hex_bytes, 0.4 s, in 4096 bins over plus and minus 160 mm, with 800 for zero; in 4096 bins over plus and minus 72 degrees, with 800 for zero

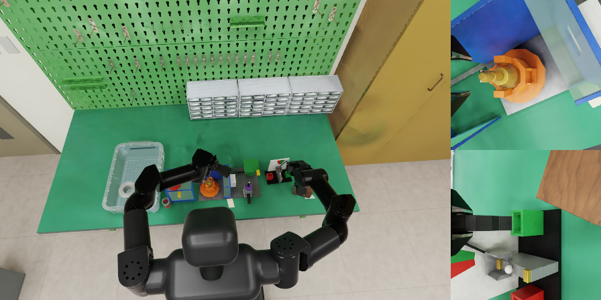R 359 1312 722, -10 73 67, -99 -1 -14, 19. L -133 1258 623, -15 99 6, -35 0 -94, 34. Camera 1425, -1 85 53, 100 1 0

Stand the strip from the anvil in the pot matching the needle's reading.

8587FE8488087F3800F81800800800800800800AE1
